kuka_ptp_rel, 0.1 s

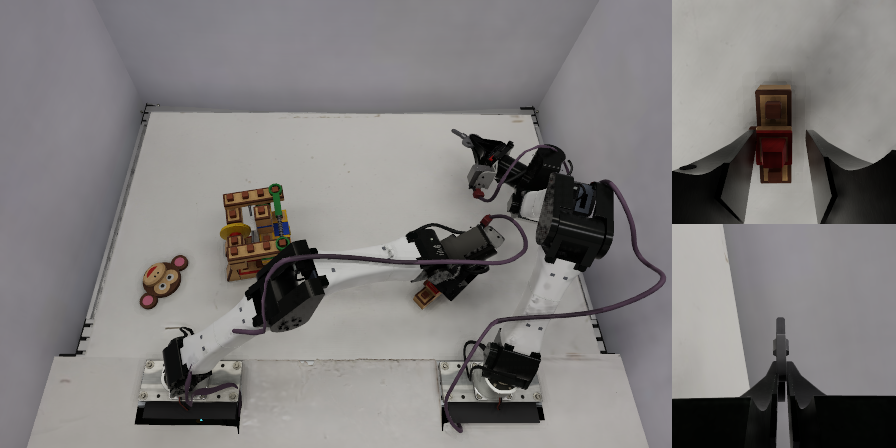R joints -18 124 61 55 -65 -77, 536 -322 136, 66 75 -6, 26 -16 95, 6. L joints -71 140 123 -41 -10 -13, 205 -227 64, 33 -42 -85, -78 -63 0, 43. Camera -167 21 965, 49 -1 -87, 0 -100 1

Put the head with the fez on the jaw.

R: GRIP(0.0)
L: PTP_REL {A1 -0.03, A2 -0.24, A3 -0.47, A4 0.35, A5 -0.02, A6 -0.03}
L: GRIP(42.1)
